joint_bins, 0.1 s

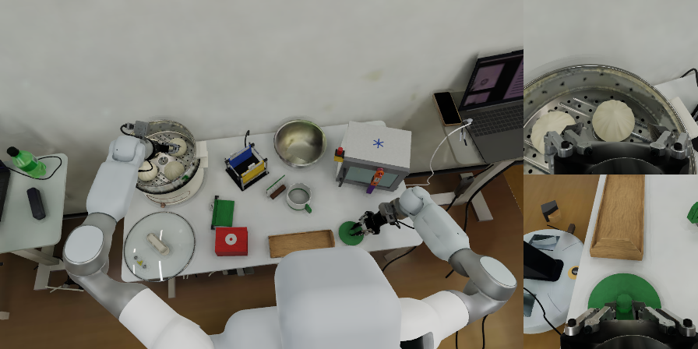R joints -32 28 -24 72 13 14 -67, 383 -318 25, -5 57 -82, 100 9 0, 20. L joints -33 -43 82 -55 -91 37 16, 745 359 241, 54 -20 -82, -34 -94 0, 89. Camera 14 57 1409, 43 -3 -90, -11 -99 -2

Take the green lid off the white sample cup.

128 128 128 128 128 128 129 124 128 128 128 128 128 128 128 254
